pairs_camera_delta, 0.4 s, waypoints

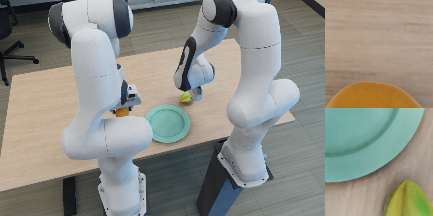R 137 -78 1301, 0 64 77, -42 -69 58, 75. L -202 12 1235, 1 64 77, 97 -20 16, 68. Camera 1072, 1 -63 -78

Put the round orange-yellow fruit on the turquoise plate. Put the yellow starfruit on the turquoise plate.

R: position x=+39 y=-55 z=+11 rotation rx=+0.9 ry=+0.9 rz=+1.4 grip=+3 | L: position x=+0 y=+1 z=+0 rotation rx=-0.1 ry=+0.0 rz=+0.1 grip=-3
